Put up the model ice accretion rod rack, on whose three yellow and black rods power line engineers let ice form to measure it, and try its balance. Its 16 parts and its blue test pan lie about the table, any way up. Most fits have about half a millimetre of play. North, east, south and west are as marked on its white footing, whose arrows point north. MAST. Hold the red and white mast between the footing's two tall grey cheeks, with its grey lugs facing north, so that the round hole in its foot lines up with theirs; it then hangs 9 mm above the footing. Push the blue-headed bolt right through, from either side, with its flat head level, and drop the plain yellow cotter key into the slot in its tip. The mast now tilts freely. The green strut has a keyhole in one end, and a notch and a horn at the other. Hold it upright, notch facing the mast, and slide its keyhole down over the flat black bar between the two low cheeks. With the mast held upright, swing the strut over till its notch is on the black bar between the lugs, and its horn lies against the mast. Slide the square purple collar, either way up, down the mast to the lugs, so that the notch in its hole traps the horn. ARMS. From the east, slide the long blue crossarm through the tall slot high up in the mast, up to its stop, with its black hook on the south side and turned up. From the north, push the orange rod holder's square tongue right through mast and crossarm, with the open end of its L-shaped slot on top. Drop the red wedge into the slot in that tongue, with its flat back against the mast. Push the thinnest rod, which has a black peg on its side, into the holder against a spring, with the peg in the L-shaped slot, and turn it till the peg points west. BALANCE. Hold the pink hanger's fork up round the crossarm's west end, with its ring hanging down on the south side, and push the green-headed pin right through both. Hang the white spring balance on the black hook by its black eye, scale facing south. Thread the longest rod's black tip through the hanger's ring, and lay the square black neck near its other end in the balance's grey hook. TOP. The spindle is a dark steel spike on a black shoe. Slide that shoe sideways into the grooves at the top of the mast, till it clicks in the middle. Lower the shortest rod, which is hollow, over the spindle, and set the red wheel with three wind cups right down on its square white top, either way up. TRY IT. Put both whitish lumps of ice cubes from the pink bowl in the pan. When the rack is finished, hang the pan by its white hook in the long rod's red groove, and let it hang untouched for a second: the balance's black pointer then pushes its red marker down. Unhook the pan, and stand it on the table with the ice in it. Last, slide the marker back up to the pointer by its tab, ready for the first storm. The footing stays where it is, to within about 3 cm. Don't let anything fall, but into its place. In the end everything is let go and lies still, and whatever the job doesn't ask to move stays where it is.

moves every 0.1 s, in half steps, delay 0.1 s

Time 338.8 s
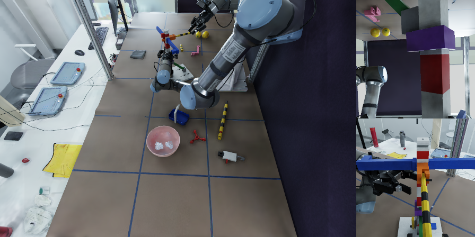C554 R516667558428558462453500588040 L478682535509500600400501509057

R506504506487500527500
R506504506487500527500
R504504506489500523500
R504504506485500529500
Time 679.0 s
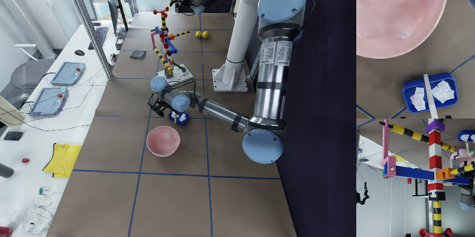C554 R486634584450522416586499448044 L488713417520595524426499567051

L492498500506484496500
L492498500506484496500
L492498500506484494500
L492498500506484494500
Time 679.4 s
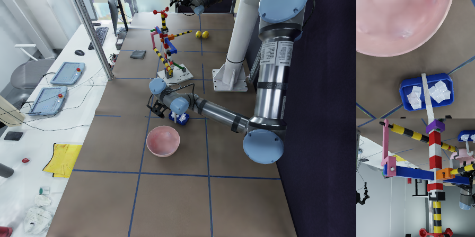C554 R486634584450522416586499448044 L487713417520594527422499562051

L492500500506484494500
L492498502506486494500
L492498502506486496500
L492498502506484496500
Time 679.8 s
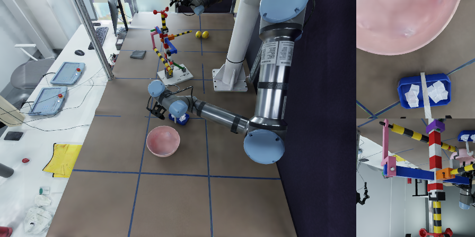C554 R486634584450522416586499448044 L486713417521593531418500557051

L492498502506486496500
L494500502504488496500
L496500500504492498500
hold
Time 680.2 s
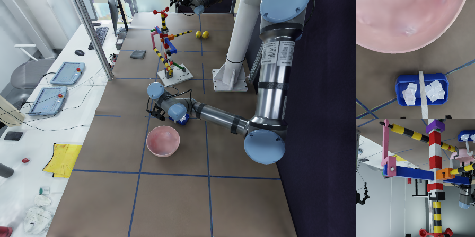C554 R486634584450522416586499448044 L485713417521592534415500552051

hold
hold
hold
hold
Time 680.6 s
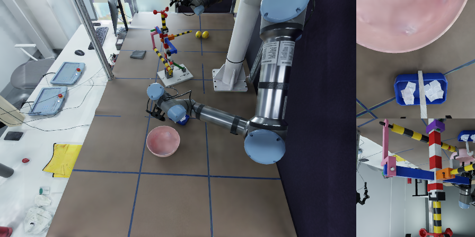C554 R486634584450522416586499448044 L485713417521591535414500551051

hold
hold
L502510504498500500494
L504522508498500500494
L507532512498500500494
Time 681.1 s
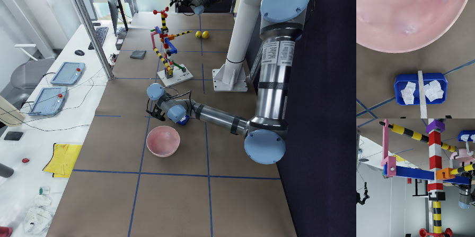C554 R486634584450522416586499448044 L485713417520591535414500551051

L509538516
L509540518
L509538518
L509536516
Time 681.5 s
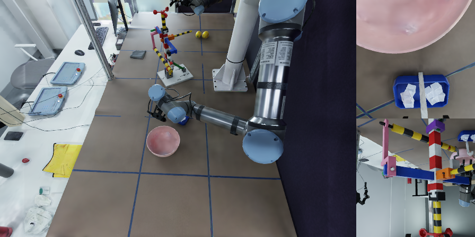C554 R486634584450522416586499448044 L486717418520591535414500551045

L509532516
L507530514
L507528514
L507526512
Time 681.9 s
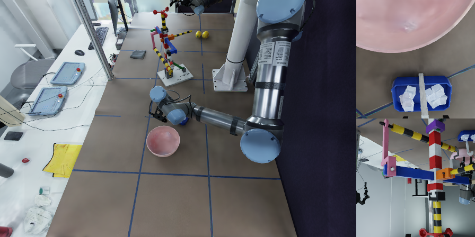C554 R486634584450522416586499448044 L487721420520591535414500551045

L507524512
L505520510
L505518510
L505516510
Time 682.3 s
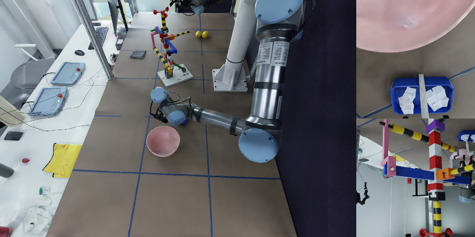C554 R486634584450522416586499448044 L487724421520591535414500551045

L504516508
L504514508
L502512506
L502512506
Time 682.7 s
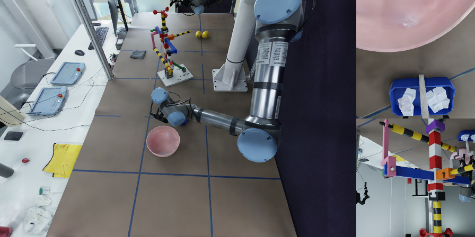C554 R486634584450522416586499448044 L488725422520591535414500551045

L502510506
L502510506
L502510506
L502510506
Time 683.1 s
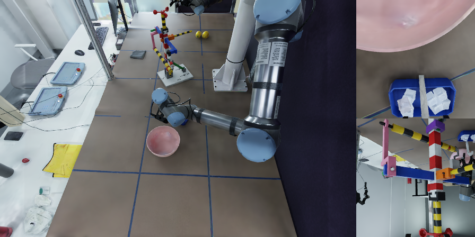C554 R486634584450522416586499448044 L488726422520591535414500551045

L502510506
L502508506
L502508506
L502508506
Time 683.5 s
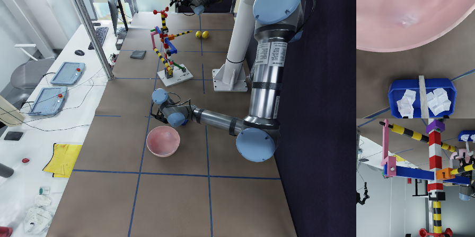C554 R486634584450522416586499448044 L488727422520591535414500551045

L502510506
L502510506
L502508506
L502506504
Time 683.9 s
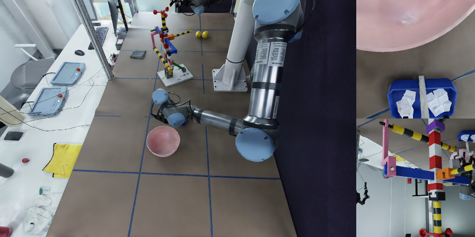C554 R486634584450522416586499448044 L488728423520591535414500551045

L502504504
L502504504
L502502504
hold
hold
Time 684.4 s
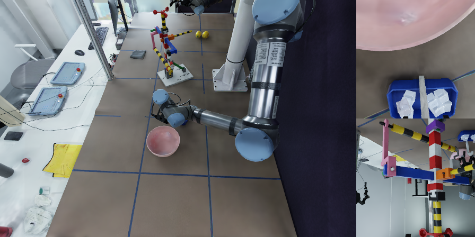C554 R486634584450522416586499448044 L489729423520592535414500551045

hold
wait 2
L500498500500500500460
L500498500500500500460
L500500498500500500460
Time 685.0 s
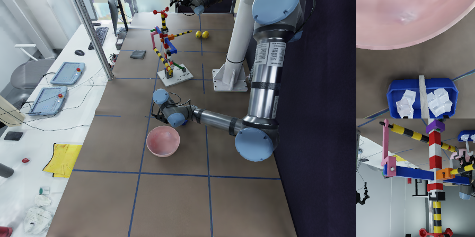C554 R486634584450522416586499448044 L489729423520592535414500551045

hold
L498500498500500500469
L498500498500500500485
L498500498500500500489
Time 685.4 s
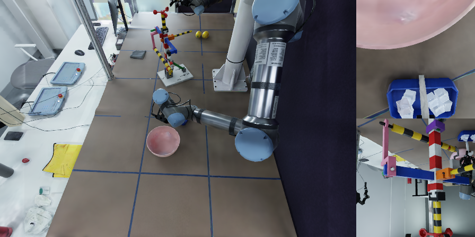C554 R486634584450522416586499448044 L489729423520592535414500551011

L500500498500500500489
L500500498500500500489
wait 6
L500486502
L500470502
L500432502
L500400502
L500374502
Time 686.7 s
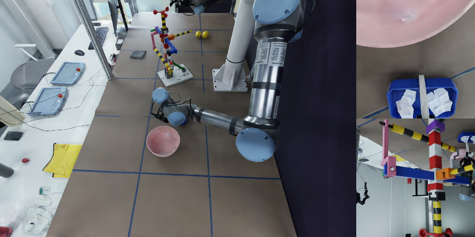C554 R486634584450522416586499448044 L489726423521592535414500551011

L500358502
L500372502
L500390500
L502424500
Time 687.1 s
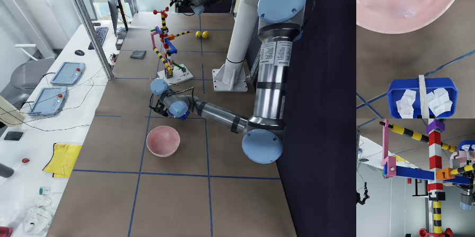C554 R486634584450522416586499448044 L489710423521592535414500551011

L502452500
L502474502
L500486502
L500492502
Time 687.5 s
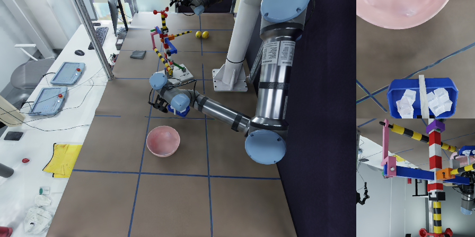C554 R486634584450522416586499448044 L489703423521592535414500551011

hold
hold
hold
hold
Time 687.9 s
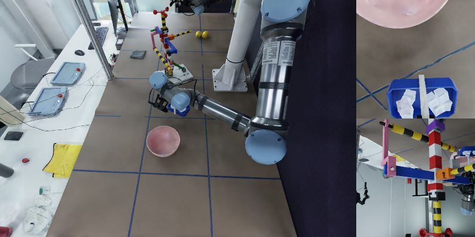C554 R486634584450522416586499448044 L489702423521592535414500551011

hold
L503504512500496500490
L505506524500492500490
L507506528500492498490
L508508534500490498490
L510508540500488500490
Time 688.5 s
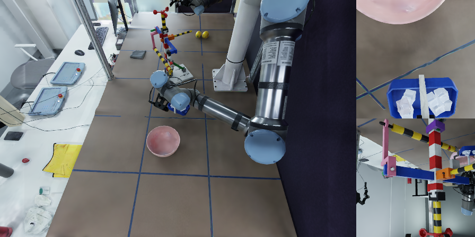C554 R486634584450522416586499448044 L489703425520591535413500549011

L510508544500486500490
L512508545500486500490
L513506547500486500490
L513506549500484500490
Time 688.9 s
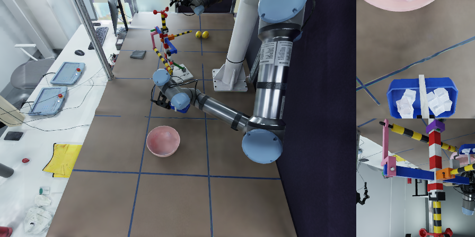C554 R486634584450522416586499448044 L490703430518591536410500544011

L512506545500486500490
L512506545500486500490
L512506545500486500490
L513506547500486500490
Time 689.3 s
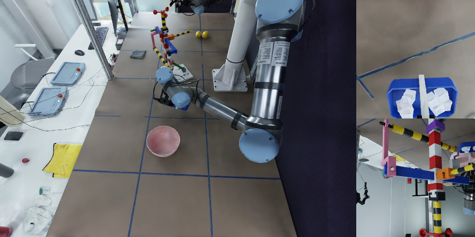C554 R486634584450522416586499448044 L491704436516591537408500539011

L513508547500486500490
L513508549500486500490
L513508549500484500490
L513506549500484500490
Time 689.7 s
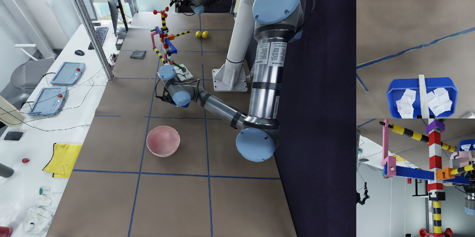C554 R486634584450522416586499448044 L493705441513591538406500533011

L513506549500484500490
L510504538500488500490
L510506538500488500490
L510506540500488500490
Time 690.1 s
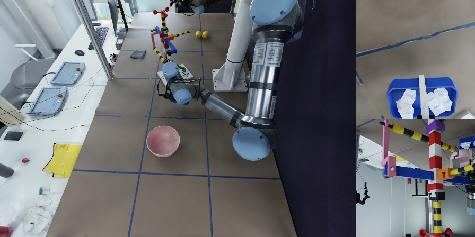C554 R486634584450522416586499448044 L494705447511591539404500527011

L510506542500488500490
L510506546500486500490
L511506548500486500490
L513506549500486500490
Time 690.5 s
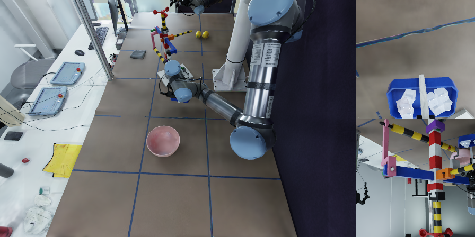C554 R486634584450522416586499448044 L495706451509591540402500522011

L513506549500486500490
L513508549500484500490
L510506538500488500490
L510506538500488500490
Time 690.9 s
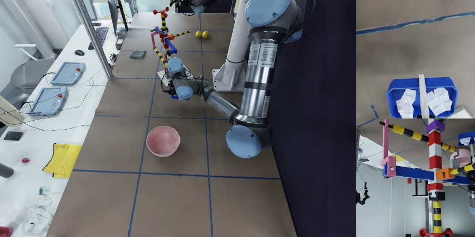C554 R486634584450522416586499448044 L496707457506591540401500516011

L510506540500488500490
L512506543500488500490
L512506545500486500490
L513506547500486500490
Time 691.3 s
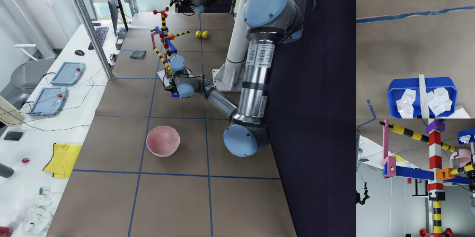C554 R486634584450522416586499448044 L497707462504591540401500511011

L513506547500484500490
L513506547500484500490
L513506549500484500490
L510506538500488500490
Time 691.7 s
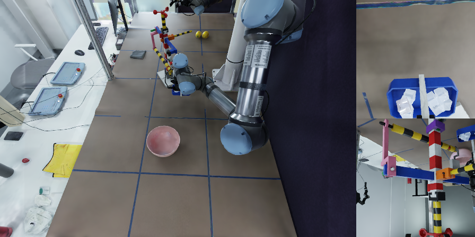C554 R486634584450522416586499448044 L499708467502591541400500505011

L510506538500488500490
L512506537500486500490
L512506541500484500490
L512506543500482500490
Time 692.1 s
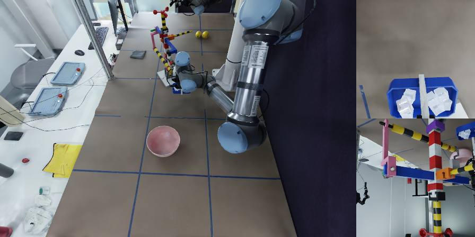C554 R486634584450522416586499448044 L500708472499591541400500499011

L514506545500482500490
L515506547500482500490
L514506543500482500490
L514506543500478500490
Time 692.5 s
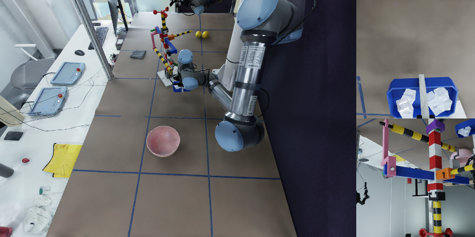C554 R486634584450522416586499448044 L501709478496591541400500492011

L516504543500472500490
L518504543500466500490
L518502537500470500490
L520500535500462500490
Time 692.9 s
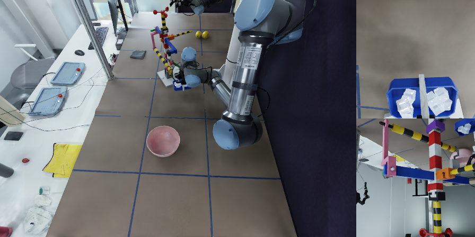C554 R486634584450522416586499448044 L503709483492591540402500481011

L524500535500454500490
L519500527500460500490
L522498529500454500490
L524498529500450500490
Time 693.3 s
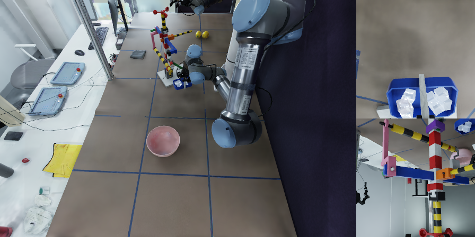C554 R486634584450522416586499448044 L505709487485591538406500465011

L519498523500458500490
L521498527500452500490
L522498529500448500490
L518496533500442500490
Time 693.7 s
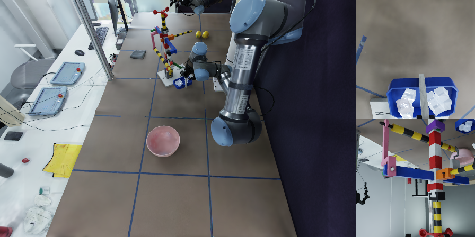C554 R486634584450522416586499448044 L507709490478591535415500448011

L512496535500436500490
L500496538500434500490
L492494540500434500490
L490496533500448500490
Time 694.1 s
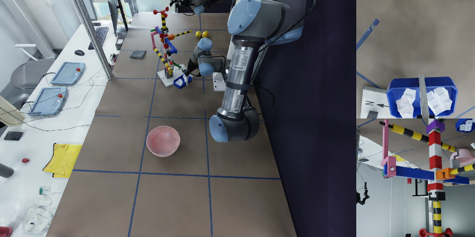C554 R486634584450522416586499448044 L509709494470591528431500428011

L486496531500450500490
L482496531500448500490
L483500525500458500490
L481498529500454500490
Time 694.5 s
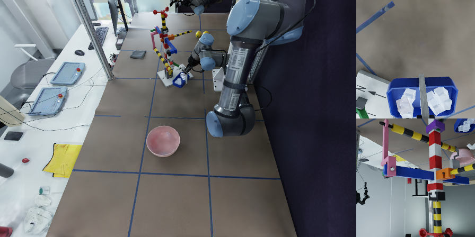C554 R486634584450522416586499448044 L507708498465591521449500414011

L482498531500450502490
L483500525498458500490
L483498529498454500490
L481498529498450500490
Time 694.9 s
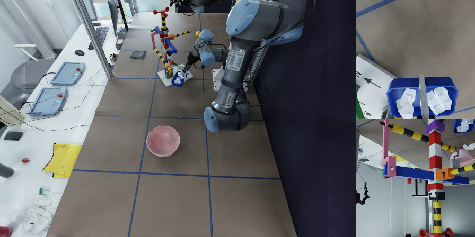C554 R486634584450522416586499448044 L504707502461591514466500406011

L483500525498458500490
L483498527500454500490
L483498527500454500490
L483498525500458500490
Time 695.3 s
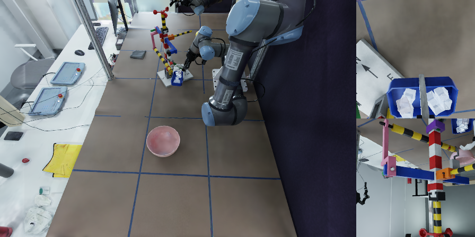C554 R486634584450522416586499448044 L502707505460591506484500401011

L483498527500458500490
L483498525498460502490
L483498523498460502490
L485498519498464502490
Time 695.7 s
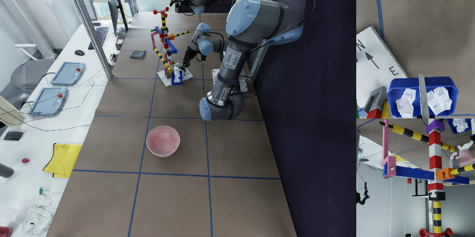C554 R486634584450522416586499448044 L500707508459591499502500400011

L485498519500468500490
L487498517500470500490
L487498515500472500490
L489500515500474500490
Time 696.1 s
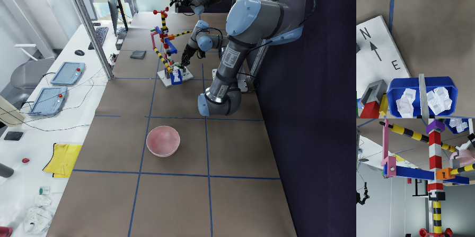C554 R486634584450522416586499448044 L499706511459591493516500401011

L489500513500476500490
L491500513498478500490
L492500508498484500490
L492500506498486500490
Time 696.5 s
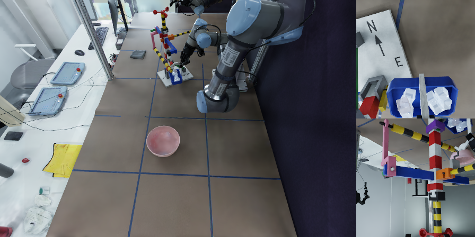C554 R486634584450522416586499448044 L498706513460591489526500403011

L494500506500488500490
L494500506500488500490
L494500506500488500490
L494500506500488500490
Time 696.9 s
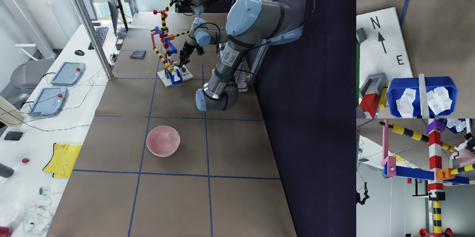C554 R486634584450522416586499448044 L497706514461591487531500405011

L494500506500488500490
L494500504500488500490
L494500504498488500490
L494500504498488500490
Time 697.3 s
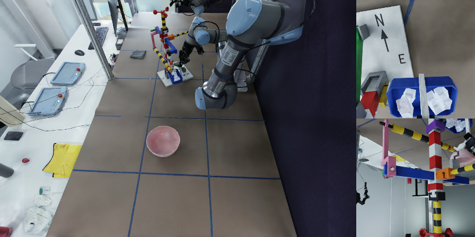C554 R486634584450522416586499448044 L496706515462591486535500406011

L494500504498490500490
L494500504500490500490
L494500504500490500490
L494500504500490500490
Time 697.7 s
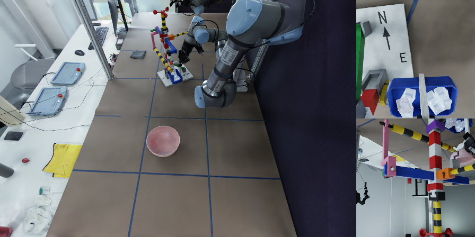C554 R486634584450522416586499448044 L496706515462591484539500408011

L496500506500490500490
L496500504500492500490
L498500502500494500490
hold
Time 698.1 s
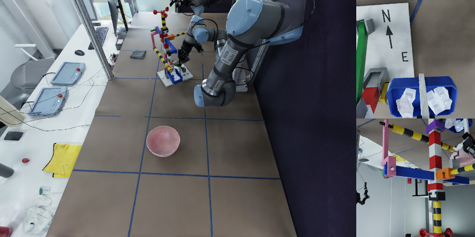C554 R486634584450522416586499448044 L495706516463591482543500410011

hold
hold
hold
L492500496
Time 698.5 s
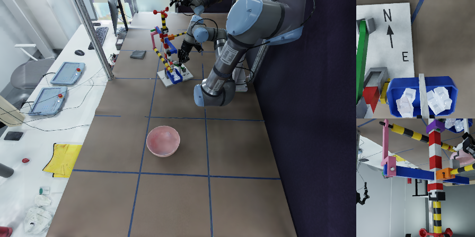C554 R486634584450522416586499448044 L495706516463591482544500410011

L486500493498500502490
L475500489
L467498486496500504490
L469498486
L467500482
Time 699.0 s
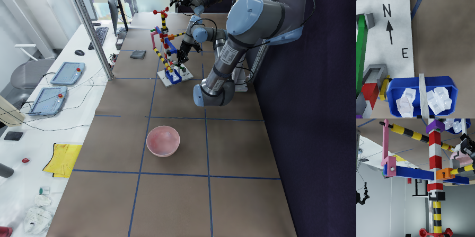C554 R486634584450522416586499448044 L493705515463591481545500410011

L467500482
L471502483
L471504483
L473506485
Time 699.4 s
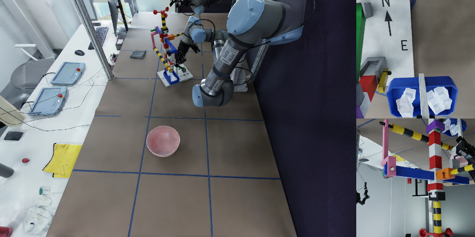C554 R486634584450522416586499448044 L489705513462590480545499411011

L477506487
L483510491
L490516493
L494516496
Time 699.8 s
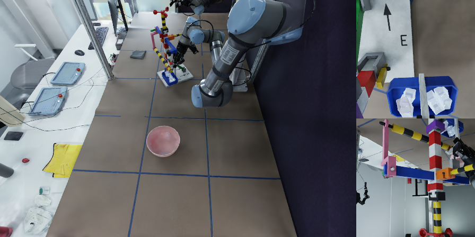C554 R486634584450522416586499448044 L486706512462590480545499411011

L496518496
L498518498
L500520498
L500516498
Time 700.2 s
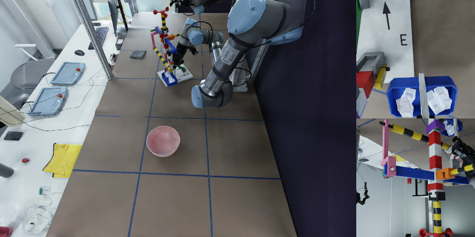C554 R486634584450522416586499448044 L486708512462590480545499411011

L502516498
L502516498
L502516500
L502516500
